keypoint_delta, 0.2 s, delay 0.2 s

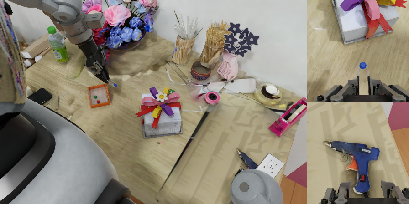R 305 745 236, 35 87 35, 72 -1 -70, 46. L -167 638 569, 27 96 -10, -14 -6 -99, 19. Camera 848, 0 81 59, 100 0 0

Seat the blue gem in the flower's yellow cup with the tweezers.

R500500500497500503504500497 L523488495496502504497501495
